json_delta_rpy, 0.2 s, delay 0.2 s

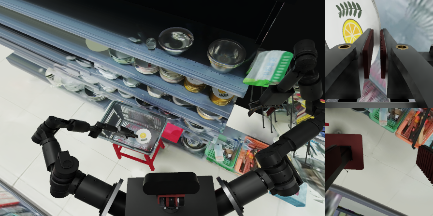R 322 -464 148, -2 1 -100, 1 -100 -1, 86. L 443 258 -421, 8 -53 -84, -12 84 -54, 8. Camera -95 13 962, 50 1 -86, -2 -100 -3

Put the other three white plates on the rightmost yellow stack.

{"left": {"position": {"x": 1.5, "y": 0.7, "z": 21.3}, "rotation": {"roll": 0.2, "pitch": 0.0, "yaw": 0.1}, "grip": 0.00}}
